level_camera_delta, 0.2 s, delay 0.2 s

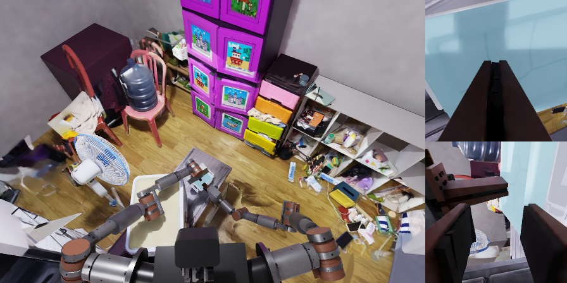R -53 1435 585, -66 21 72, 16 98 -13, 31. L -89 1445 644, 14 98 10, 83 -18 54, 0. Camera 1548, 0 84 54, 100 0 0

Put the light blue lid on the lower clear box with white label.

R519511511502498506501 L495502498498499501500
